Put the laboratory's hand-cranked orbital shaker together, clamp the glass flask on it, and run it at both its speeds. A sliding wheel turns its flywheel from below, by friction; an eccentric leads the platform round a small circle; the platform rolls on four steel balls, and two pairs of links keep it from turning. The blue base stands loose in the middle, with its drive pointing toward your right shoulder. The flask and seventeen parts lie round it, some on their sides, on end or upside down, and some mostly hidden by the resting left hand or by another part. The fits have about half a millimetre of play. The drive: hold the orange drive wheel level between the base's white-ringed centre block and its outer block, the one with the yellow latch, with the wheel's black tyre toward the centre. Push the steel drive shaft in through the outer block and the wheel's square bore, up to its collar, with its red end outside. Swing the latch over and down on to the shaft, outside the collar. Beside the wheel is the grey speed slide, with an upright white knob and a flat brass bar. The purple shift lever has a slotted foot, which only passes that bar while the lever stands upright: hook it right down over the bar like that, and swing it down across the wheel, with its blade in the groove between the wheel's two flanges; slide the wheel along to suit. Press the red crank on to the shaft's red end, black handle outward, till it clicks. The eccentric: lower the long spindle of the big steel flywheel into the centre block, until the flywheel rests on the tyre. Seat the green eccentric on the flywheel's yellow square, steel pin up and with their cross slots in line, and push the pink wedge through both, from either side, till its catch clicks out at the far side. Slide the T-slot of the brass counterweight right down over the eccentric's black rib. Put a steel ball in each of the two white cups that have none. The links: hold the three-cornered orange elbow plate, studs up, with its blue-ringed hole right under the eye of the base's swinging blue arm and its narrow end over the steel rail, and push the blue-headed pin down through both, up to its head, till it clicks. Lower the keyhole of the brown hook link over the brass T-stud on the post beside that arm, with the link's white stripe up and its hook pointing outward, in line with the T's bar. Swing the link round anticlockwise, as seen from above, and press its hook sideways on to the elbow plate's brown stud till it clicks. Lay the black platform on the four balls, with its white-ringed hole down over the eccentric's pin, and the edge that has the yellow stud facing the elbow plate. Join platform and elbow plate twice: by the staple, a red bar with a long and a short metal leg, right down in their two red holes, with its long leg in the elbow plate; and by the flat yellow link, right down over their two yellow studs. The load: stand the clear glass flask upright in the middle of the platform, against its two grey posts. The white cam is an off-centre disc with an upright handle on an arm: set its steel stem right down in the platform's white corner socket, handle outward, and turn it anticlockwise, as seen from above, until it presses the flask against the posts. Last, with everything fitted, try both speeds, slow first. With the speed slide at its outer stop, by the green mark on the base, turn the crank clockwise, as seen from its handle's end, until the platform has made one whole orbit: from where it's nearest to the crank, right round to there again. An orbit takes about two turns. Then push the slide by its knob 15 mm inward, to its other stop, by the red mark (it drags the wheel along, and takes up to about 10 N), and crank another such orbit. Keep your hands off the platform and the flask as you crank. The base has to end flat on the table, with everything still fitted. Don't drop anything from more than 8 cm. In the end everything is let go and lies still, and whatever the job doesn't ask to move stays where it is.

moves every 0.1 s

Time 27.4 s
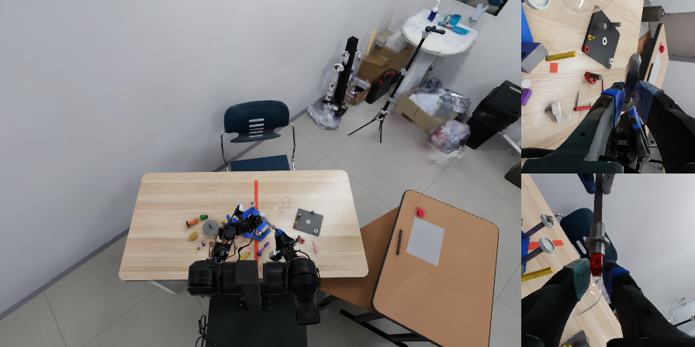C558 R517798362456486589552416513009e540773272 L503792371575548545549414510014e447780297

L492504491498501500510
L487500489497500500500
L481488489499499500500
L476481490501499500500
